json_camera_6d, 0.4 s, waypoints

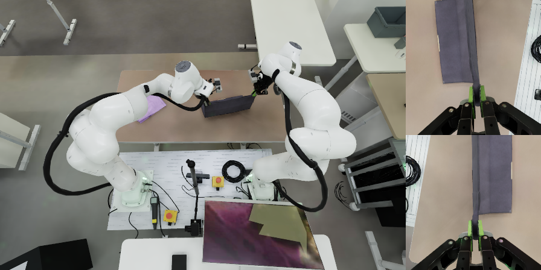R 309 -249 1142, -33 46 83, -25 -89 39, 11. L 30 -188 1107, 33 30 89, 25 89 -39, 11. Camera 1150, 0 -41 -91
{"right": {"position": [0.309, -0.249, 1.142], "rotation": [-0.911, 0.074, -0.405, -0.246, -0.886, 0.393], "gripper": 0.011}, "left": {"position": [0.030, -0.188, 1.107], "rotation": [0.908, -0.357, -0.218, 0.254, 0.885, -0.389], "gripper": 0.011}}

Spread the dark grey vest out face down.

{"right": {"position": [0.289, -0.346, 1.114], "rotation": [-0.910, 0.071, -0.407, -0.245, -0.886, 0.393], "gripper": 0.000}, "left": {"position": [0.012, -0.280, 1.084], "rotation": [0.910, -0.353, -0.217, 0.248, 0.883, -0.398], "gripper": 0.000}}
